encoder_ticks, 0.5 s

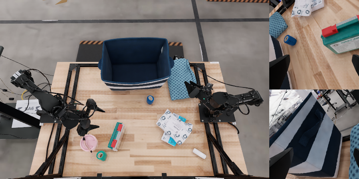R joints 14 0 5 -12 67 50, 125 -297 193, 81 59 -6, 40 -61 -69, 80. L joints -37 54 48 -40 -30 13, -90 194 217, 4 -78 -63, -78 37 -51, 80. Camera -303 13 1024, 42 0 -91, 0 -100 -1
2205,2053,2110,1908,2808,2621,80,1626,2666,2593,1598,1705,2200,80

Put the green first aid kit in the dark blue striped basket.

2205,2053,2110,1908,2808,2621,80,1689,2987,2980,1292,1856,2570,80
